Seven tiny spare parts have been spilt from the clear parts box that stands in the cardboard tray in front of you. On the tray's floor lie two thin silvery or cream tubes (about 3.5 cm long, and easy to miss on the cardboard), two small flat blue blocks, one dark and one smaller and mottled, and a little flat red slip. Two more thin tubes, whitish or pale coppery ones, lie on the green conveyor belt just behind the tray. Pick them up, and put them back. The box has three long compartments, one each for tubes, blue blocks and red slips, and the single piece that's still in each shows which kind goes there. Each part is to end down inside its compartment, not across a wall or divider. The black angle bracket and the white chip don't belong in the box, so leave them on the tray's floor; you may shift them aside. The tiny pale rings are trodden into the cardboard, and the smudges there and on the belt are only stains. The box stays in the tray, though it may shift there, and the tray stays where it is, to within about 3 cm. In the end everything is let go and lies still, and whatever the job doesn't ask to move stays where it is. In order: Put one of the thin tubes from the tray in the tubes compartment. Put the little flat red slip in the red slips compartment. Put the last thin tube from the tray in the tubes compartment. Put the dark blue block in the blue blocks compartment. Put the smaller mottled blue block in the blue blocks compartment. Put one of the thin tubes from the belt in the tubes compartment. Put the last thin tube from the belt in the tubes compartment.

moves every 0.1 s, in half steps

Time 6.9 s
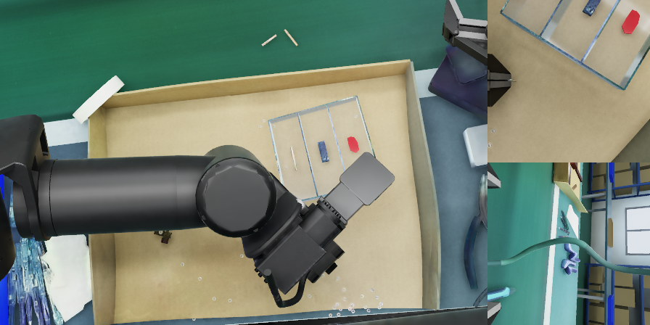C577 R549682338475527593597501525107e577647204 L491711255499600500570500429002e418624259

L500490500
L500478502
L500468504
L501464506
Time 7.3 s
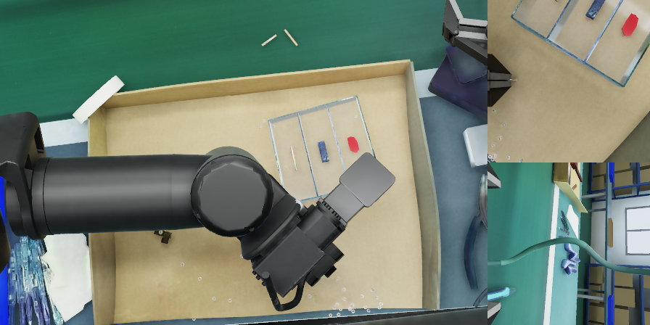C577 R549682338475527593597501525107e577647204 L491707254499600499570500428002e417623259

L501468506
L501480506
L501492506
L502498504
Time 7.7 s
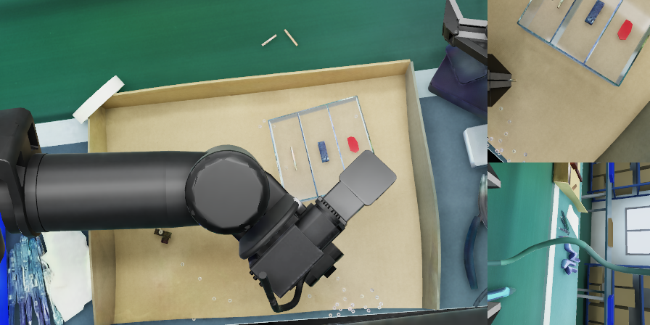C577 R549682338475527593597501525107e577647204 L491704255499600499570500428002e416621260

L502498504
L502498504
L502498504
L500498504
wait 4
L499494510500488500500
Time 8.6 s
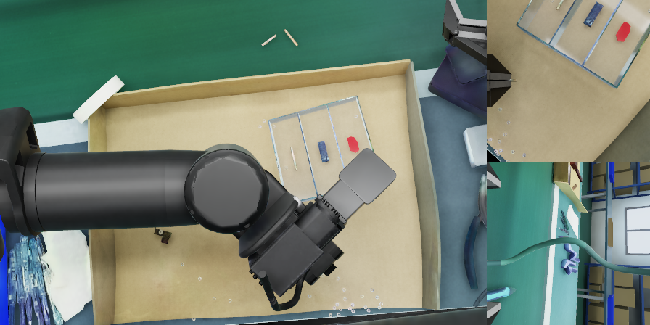C577 R549682338475527593597501525107e577647204 L491703256499600500571500430002e415621259

L496488518500474500500
L493490529500458500500
L491494535500446498500
L488498539500440498500
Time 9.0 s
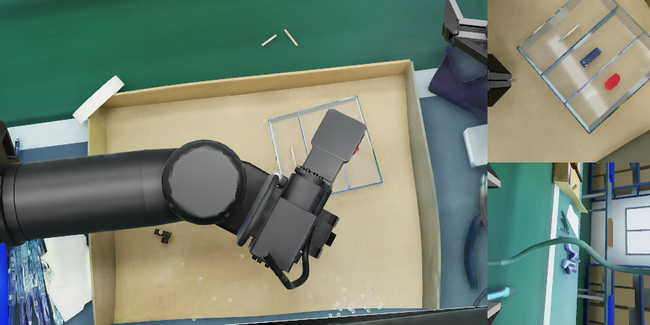C577 R549682338475527593597501525107e577647204 L489701263500600501590500457002e411622256

L488500537498440500500e480502482
L490502539498440500500e487502487
L490502541500440500500
L491504533500446500500
